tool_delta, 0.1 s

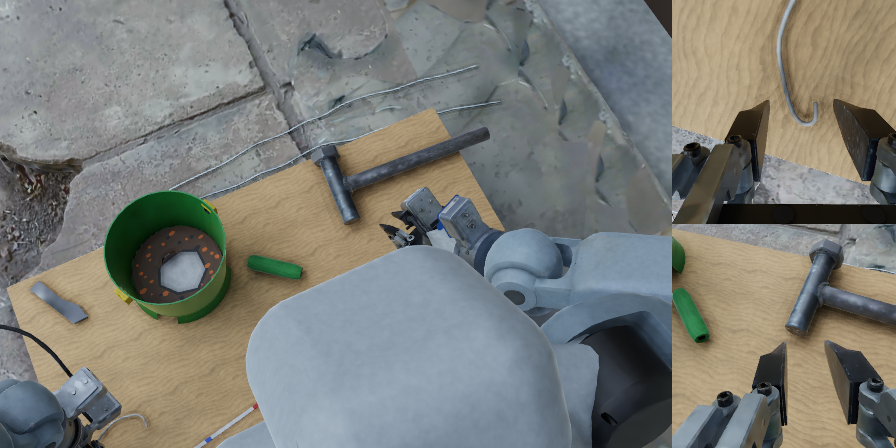R 83 1193 473, -50 71 50, 70 0 72, 26. L -365 1305 150, 3 100 2, 72 -1 -69, 42. Camera 1481, 0 93 37, 100 0 0

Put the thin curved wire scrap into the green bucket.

R500500500500500500499 L500500509500500500502
